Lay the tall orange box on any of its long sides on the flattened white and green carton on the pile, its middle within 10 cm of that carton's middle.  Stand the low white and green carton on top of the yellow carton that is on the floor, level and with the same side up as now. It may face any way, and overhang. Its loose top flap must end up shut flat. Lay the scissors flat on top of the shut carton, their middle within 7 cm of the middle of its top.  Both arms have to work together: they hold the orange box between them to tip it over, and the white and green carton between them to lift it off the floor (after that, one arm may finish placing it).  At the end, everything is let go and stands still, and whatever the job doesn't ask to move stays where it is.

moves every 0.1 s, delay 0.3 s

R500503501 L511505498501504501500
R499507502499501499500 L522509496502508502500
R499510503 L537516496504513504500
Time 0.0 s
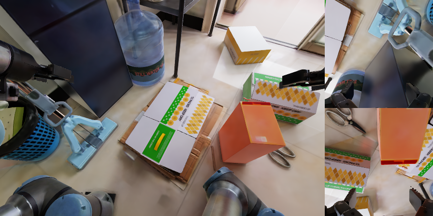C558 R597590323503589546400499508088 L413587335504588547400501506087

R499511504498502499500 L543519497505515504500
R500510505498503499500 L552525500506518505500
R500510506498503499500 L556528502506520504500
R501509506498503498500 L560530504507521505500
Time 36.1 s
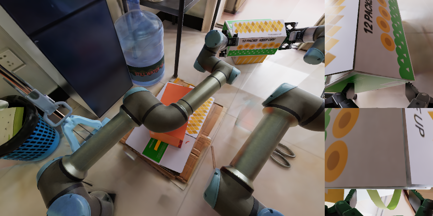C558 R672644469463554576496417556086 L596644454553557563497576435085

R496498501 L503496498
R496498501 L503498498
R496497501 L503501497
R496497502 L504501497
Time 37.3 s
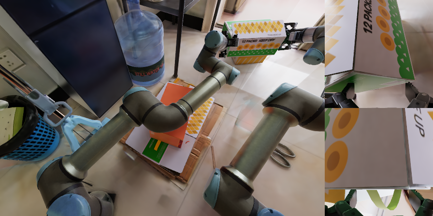C558 R672644469463554576496418556086 L596645454553557563497575434085

R496497502 L503501497
R496497502 L503497497
R496497502 L503500497
R496500501 L503497498
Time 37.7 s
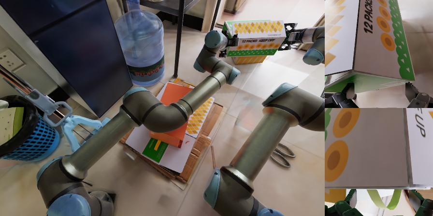C558 R672645469463554576496418557086 L596644454553557563497576435085

R496500501 L504496498
R496501501 L503500498
R496499501 L503502497
R496499502 L503501497
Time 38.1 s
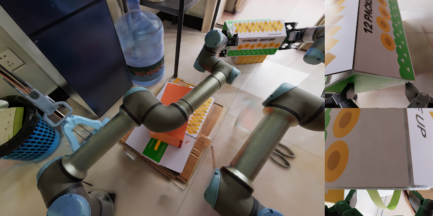C558 R672644469463554576496418556086 L596644454553557563497576435085

R496498502 L503497497
R496497502 L504496498
R496500501 L504498498
R496500501 L504497498
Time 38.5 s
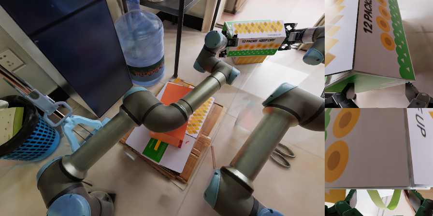C558 R672644469463554576496417556086 L596645454553557563497575434085

R496500501 L503502497
R496499501 L503501497
R496499501 L503500497
R496499501 L503496497
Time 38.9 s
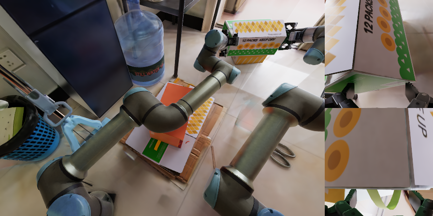C558 R672644469463554576496418556086 L596644454553557563497576435085

R496498501 L503496497
R496498502 L503496498
R496497502 L503496498
R496498502 L503497498
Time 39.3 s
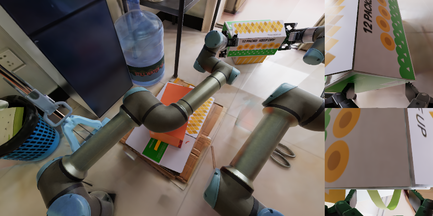C558 R672645469463554576496418557086 L596645454553557563497575434085

R496501501 L503502497
R496501501 L503499498
R496500501 L503499498
R496499501 L503497498
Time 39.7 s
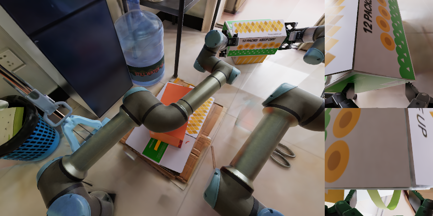C558 R672644469463554576496417556086 L596644454553557563497575435085

R496498501 L503501497
R496498501 L503501497
R496497502 L503500497
R496497502 L504497498
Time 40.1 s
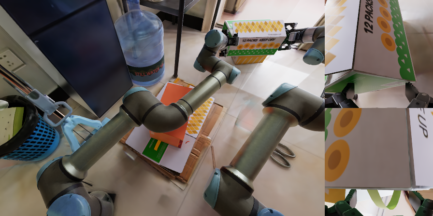C558 R672645469463554576496418557086 L596644454553557563497576435085

R496497502 L504497498
R496500501 L504498498
R496500501 L503502497
R496500501 L503501497
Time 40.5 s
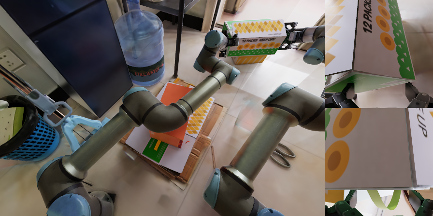C558 R672644469463554576496417556086 L596644454553557563497576435085

R496499501 L503501497
R496499501 L503496497
R496499501 L503496497
R496497502 L503496497
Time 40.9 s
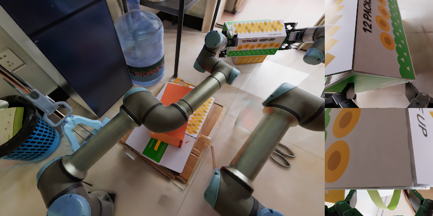C558 R672644469463554576496418556086 L596645454553557563496575434085

R496497502 L503496498
R496497502 L504497498
R496501501 L504497498
R496501501 L503502497
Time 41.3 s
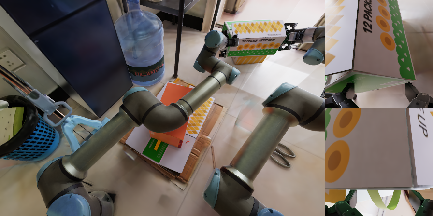C558 R672644469463554576496418556086 L596645454553557563497575434085

R496501501 L503501497
R496499502 L503500497
R496499501 L503495498
R496499501 L503500498
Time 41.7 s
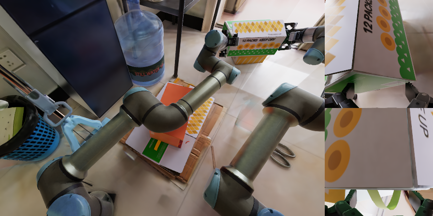C558 R672644469463554576496418556086 L596645454553557563497575434085

R496500501 L503498498
R496497502 L504499497
R496497502 L503502497
R496499501 L503500497
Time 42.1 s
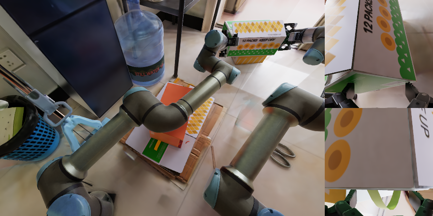C558 R672645469463554576496418557086 L596643454553556563497576435085

R496500501 L503499498
R496500501 L504496498
R497497502 L504497498
R496498503 L503503498
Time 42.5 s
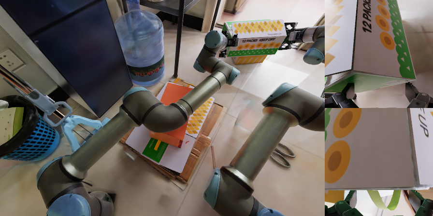C558 R672645469463554576496418557086 L596645454553557563497575434085

R495499503 L502503499500501499500
R494503504 L501503500
R494503504 L501503501
R494503505 L501502501
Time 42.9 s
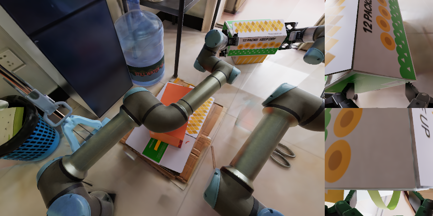C558 R672644470463554576496417556086 L596644454553557563497576435085

R494504504 L501504501
R494504504 L501505500
R494504503 L501505500
R495504503 L501505499
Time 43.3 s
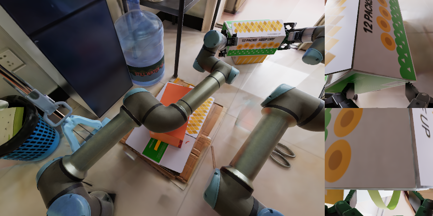C558 R671645470463554576496417556086 L595645455554556563497576435085

R495504503 L502505499
R496504502 L502504498
R497503502 L501501498
R498503502 L500504498
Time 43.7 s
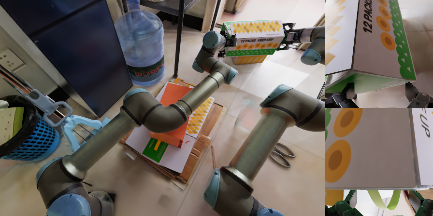C558 R671646471463554576496417556086 L595646455554556563497576435085

R499503501 L499498499
R500503501 L500497499
L500497500
L500497500
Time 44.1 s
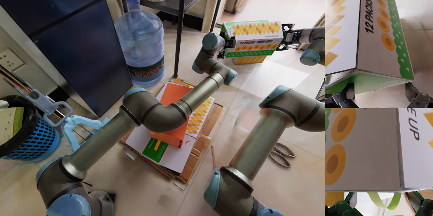C558 R671647472462553576496417556086 L595648455554556562497575434085

hold
L499503500
L500497500
L500497500
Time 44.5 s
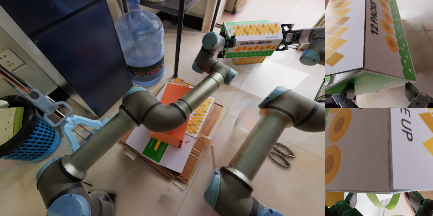C558 R671647472462553576496417556086 L595648455554556562497576435085

hold
hold
hold
hold
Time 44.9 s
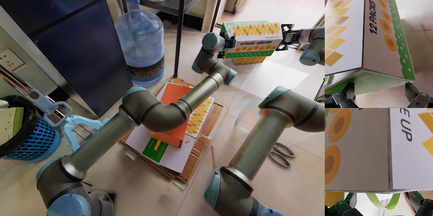C558 R671647472462553576496417556086 L595648455554556562497576435085

hold
R503497496 L499500500
R506495493
R512489486 L498500500
R516484483 L498500500
R518486479500502502500 L498501500
R518489478500505505500
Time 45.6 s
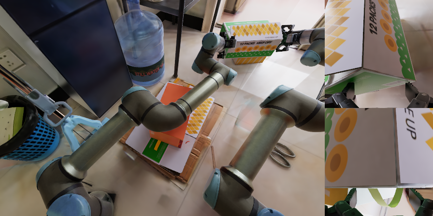C558 R672648470462554575496418557086 L594647455554556562497576435085

R514495476499510511500
R511498475498513514500
R503501472497515518500
R499502471497516519500
